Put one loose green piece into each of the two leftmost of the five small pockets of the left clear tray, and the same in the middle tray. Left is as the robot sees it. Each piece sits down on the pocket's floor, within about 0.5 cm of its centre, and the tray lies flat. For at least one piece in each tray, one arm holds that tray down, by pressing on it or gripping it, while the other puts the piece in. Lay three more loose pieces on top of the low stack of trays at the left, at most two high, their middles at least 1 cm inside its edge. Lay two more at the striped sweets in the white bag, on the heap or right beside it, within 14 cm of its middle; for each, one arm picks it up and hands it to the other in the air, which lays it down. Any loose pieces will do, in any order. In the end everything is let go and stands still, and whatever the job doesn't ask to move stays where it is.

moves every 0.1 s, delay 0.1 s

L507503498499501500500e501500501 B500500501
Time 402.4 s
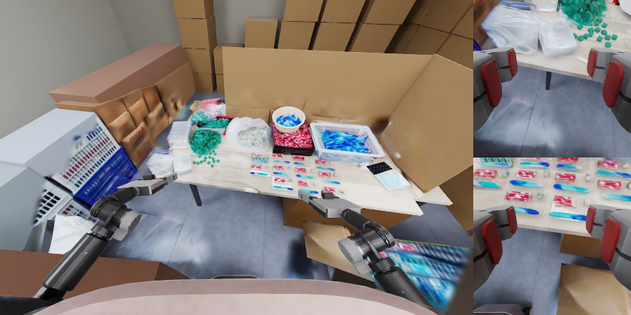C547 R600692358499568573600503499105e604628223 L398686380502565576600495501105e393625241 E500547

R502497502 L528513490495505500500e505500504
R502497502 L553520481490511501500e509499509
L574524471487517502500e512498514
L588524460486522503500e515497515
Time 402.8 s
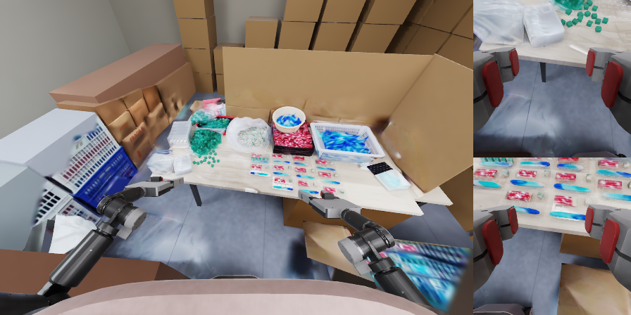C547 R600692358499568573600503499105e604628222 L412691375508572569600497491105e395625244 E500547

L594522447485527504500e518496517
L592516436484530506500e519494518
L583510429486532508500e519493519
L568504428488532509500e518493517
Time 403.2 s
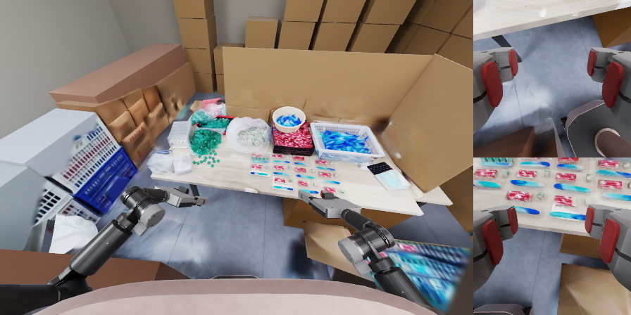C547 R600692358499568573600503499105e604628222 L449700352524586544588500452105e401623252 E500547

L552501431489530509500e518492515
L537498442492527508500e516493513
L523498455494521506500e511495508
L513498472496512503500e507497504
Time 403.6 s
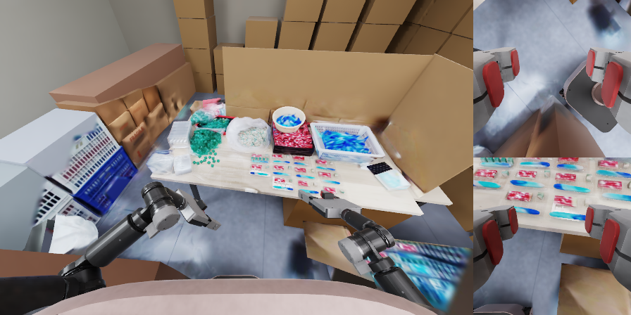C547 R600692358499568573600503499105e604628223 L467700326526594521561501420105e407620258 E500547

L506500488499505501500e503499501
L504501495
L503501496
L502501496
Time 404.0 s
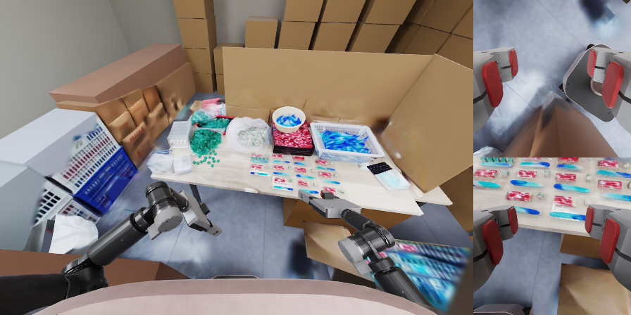C547 R600692358499568573600503499105e604628223 L470699322525595517554501416105e409619259 E500547

L503501496
L503502496
L502501498
hold
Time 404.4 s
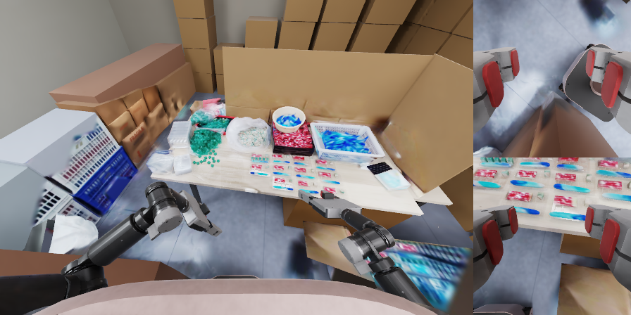C547 R600692358499568573600503499105e604628223 L470700322525595517554501416105e409619259 E500547

hold
hold
hold
hold
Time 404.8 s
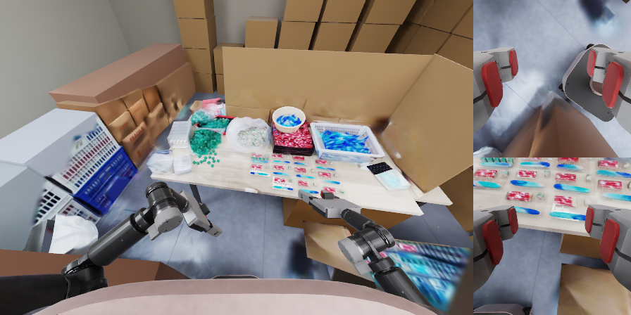C547 R600692358499568573600503499105e604628223 L470700321525595517554501416105e409619259 E500547

R491504497499499502500e499500500
R469514491496498507500e498501500
R440525481492496514500e497501502
R414530469489494520500e495501502
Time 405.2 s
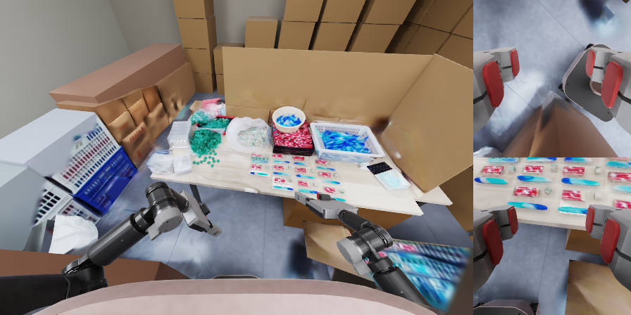C547 R591696355492571570599511501106e603628223 L470700321525595517554501416105e409619259 E500547

R393530455485493524500e494501502
R379524440482491526500e493502503
R374514427480489526500e493501502
R377503418479489525500e493501503
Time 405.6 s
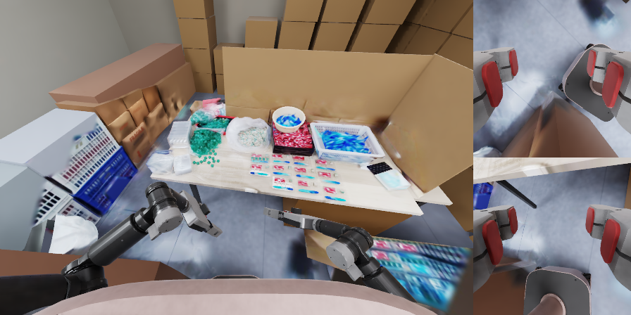C547 R544707333458576549589546505106e601628224 L470700321525595517554501416105e409619259 E500547

R387491413479489524500e493501502
R404482414480488521500e493501502
R424478424483489516500e494501503
R449480443487492511500e496501501
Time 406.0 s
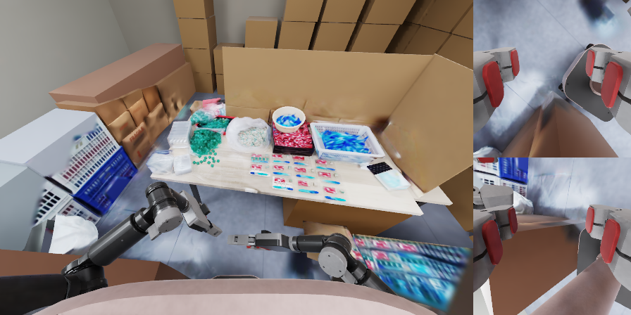C547 R499703297428567516568573499106e598629225 L470700321525595517554501416105e409619259 E500547

R470486464492495507500e497500500
R490495488497499503500e499500499
R498499498
hold
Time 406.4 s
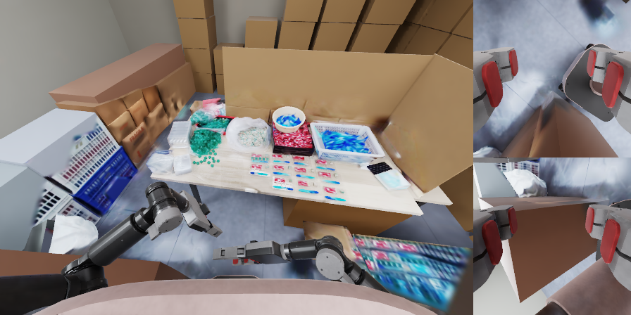C547 R487698284421562505561579495106e597629225 L470700321525595517554501416105e409619259 E500547

hold
hold
hold
hold
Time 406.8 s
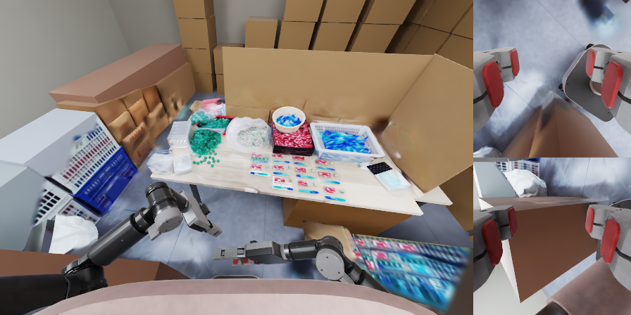C547 R487698284421562505561579495106e597629225 L470700321525595517554501416105e409619259 E500547

hold
hold
B505500500
B510500500
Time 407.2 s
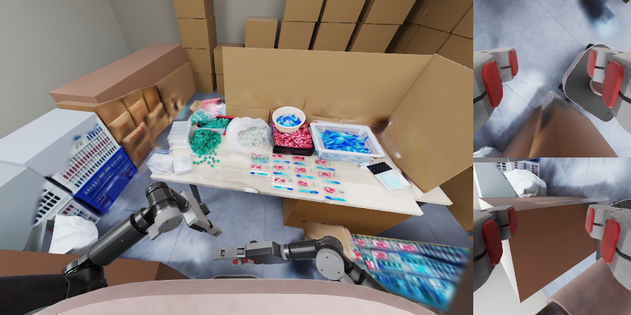C547 R487698284421562505561579495106e597629225 L470700321525595517554501416105e409619259 E500547

B515500500
B518500500
B519500500
B519500500
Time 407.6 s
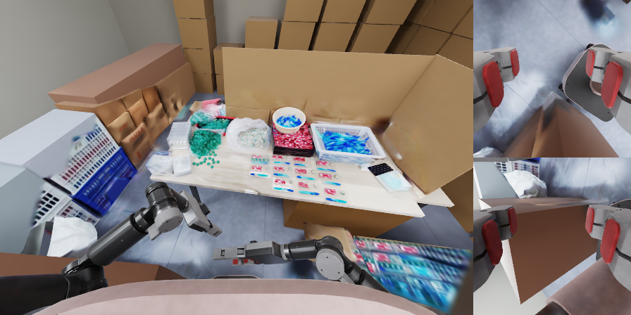C547 R489695289421562506561579495106e598626229 L472697326525595517554501416105e410616264 E500547

B519500500
B519500500
B519500500
B519500500
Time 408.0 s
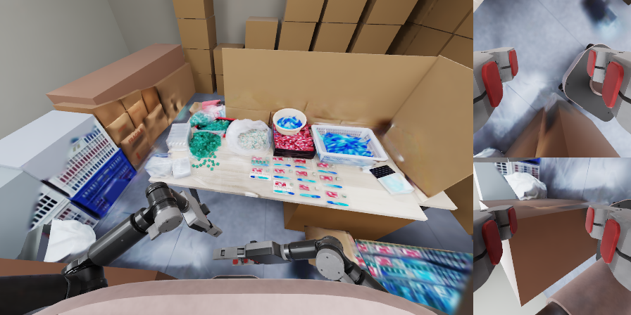C547 R491695289421562505561579495106e600625231 L473696327525595517554501416105e412616264 E500547

B518500500
B518500500
B518500500
B519500500
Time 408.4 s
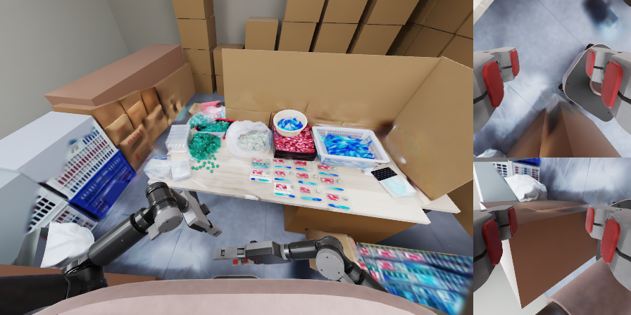C547 R488695291421562505561579495106e597626233 L470697329525595517554501416106e410616267 E500547

B519500500
B519500500
B519501500
B519501500
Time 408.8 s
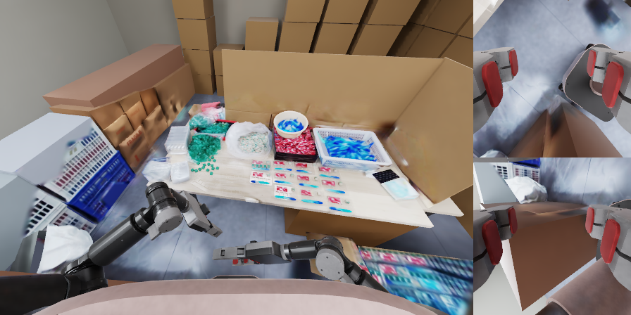C546 R488693291421562505561579495106e598624232 L471695328525595517555501416105e410614265 E500547

B519500500
B519500500
B519500500
B519501500
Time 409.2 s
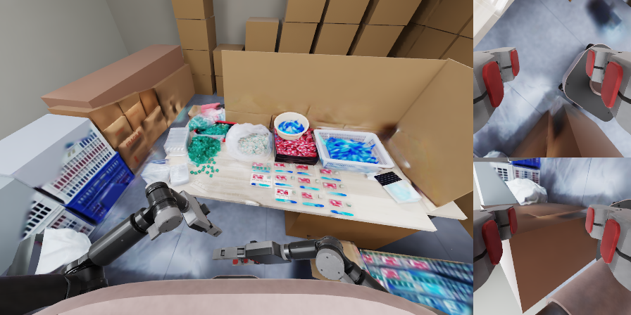C546 R489695290421562505561579495106e598626231 L471697327525595517554501416105e410616264 E500547

B519501500
B519501500
B519500500
B518500500
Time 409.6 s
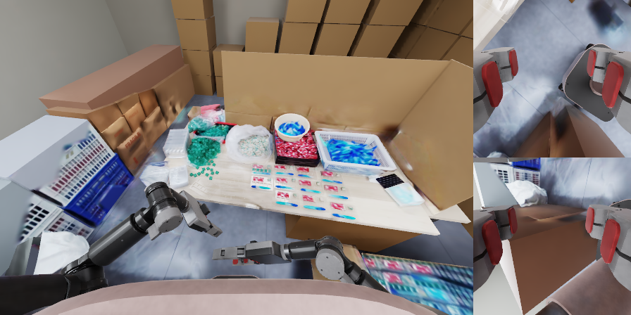C547 R491697290421562505561579495106e601628231 L474698327525595517554501416105e413618264 E500547

B518500500
B518500500
B519500499
B519500500
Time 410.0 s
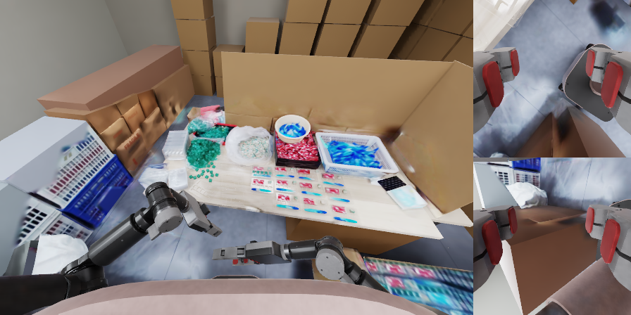C547 R488696289421562506561579495106e597627230 L471697327525595517554501416105e410617265 E500547

B519501500
B519501500
B519501500
B519500500
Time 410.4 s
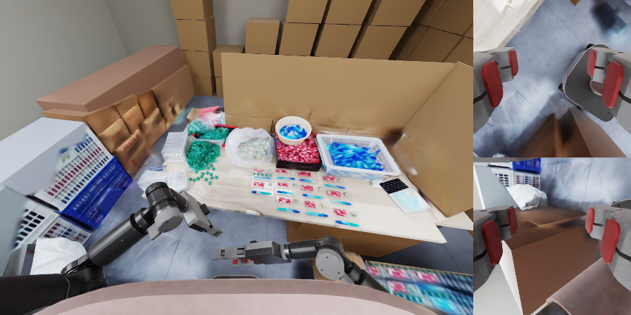C547 R488695289421562506561579494106e596626229 L471697327525595517553501415105e409617265 E500547

B519500500
B519500500
B519500500
B519501500
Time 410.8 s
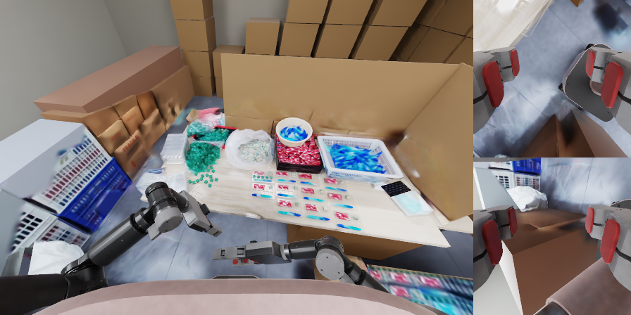C547 R491698288421562506561579495106e600629229 L474700326525595517554501416105e413619264 E500547

B519500500
B518500500
B518501500
B518501500
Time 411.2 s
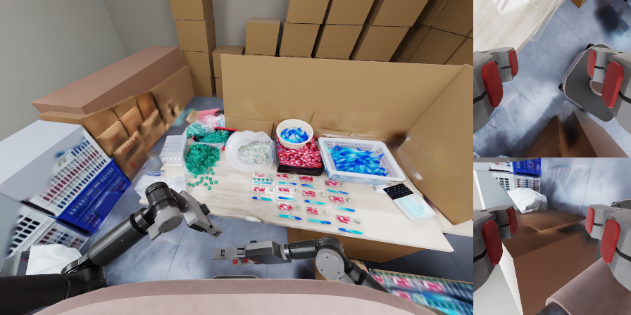C547 R487695292421562506561579495106e596626232 L470697329525595517554501416105e408616267 E500547

B519501500
B519500500
B519500500
B519500500
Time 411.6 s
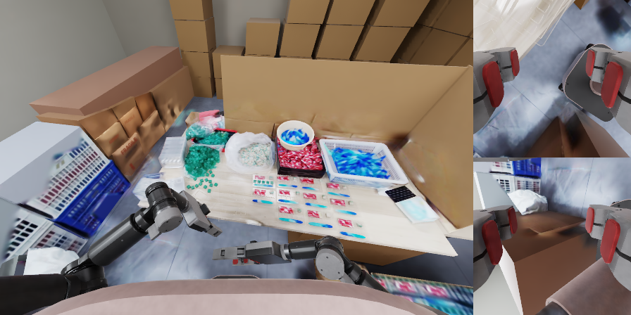C547 R488694291421562506561579495106e597625232 L471696328525595517554501416105e410616266 E500547

B519500499
B519500499
B519501500
B519501500
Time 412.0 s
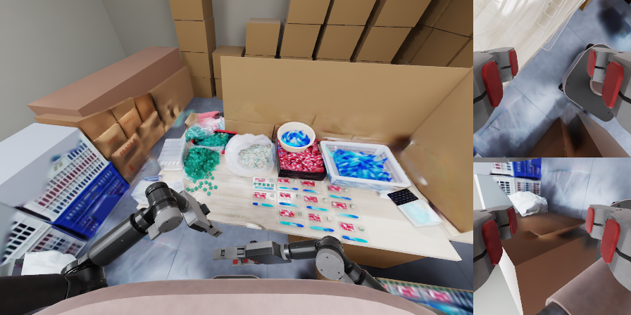C546 R490695292421562505561579495106e599626233 L472697330525595517554501416105e411616267 E500547

B519501500
B519500500
B519500500
B518500500
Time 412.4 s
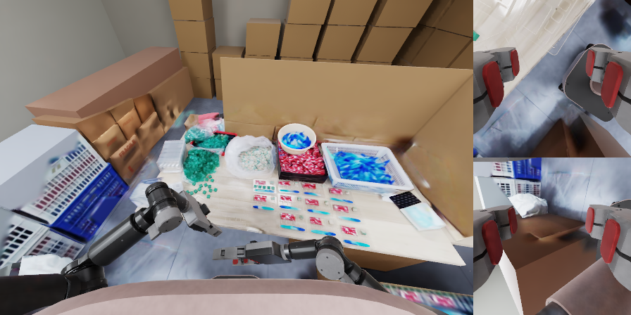C547 R488695289421562505561579495106e598626231 L471697327525595517554501416105e410616264 E500547

B518500500
B518501500
B519501500
B519500500
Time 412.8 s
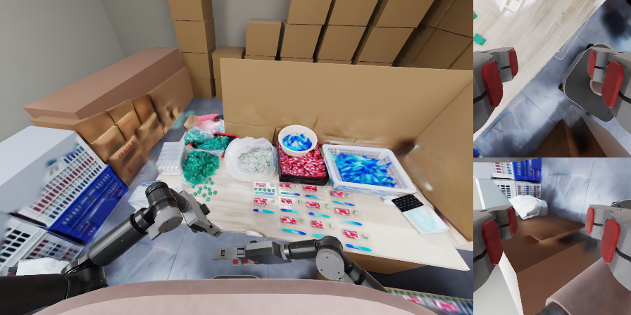C547 R490701289421562505561579495106e599632231 L472703327525595517554501416105e411622265 E500547

B519500500
B519500500
B519501500
B519501500
